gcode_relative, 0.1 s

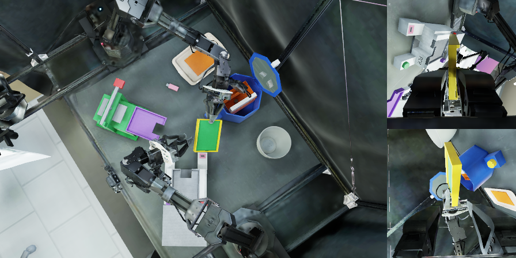R 4 -47 235, 92 -13 -36, -23 59 -78, 39. L 110 -35 216, -60 -71 -37, 11 -53 84, 9. Camera -63 -163 1283, 10 12 -99, 83 -56 1

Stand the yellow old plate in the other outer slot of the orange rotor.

T1 G91 G1 X1.9 Y0.6 Z-1.0 A0.0 B0.0 C0.0 S40.0
T2 G91 G1 X2.9 Y1.6 Z-0.4 A0.4 B0.2 C-0.1 S0.0
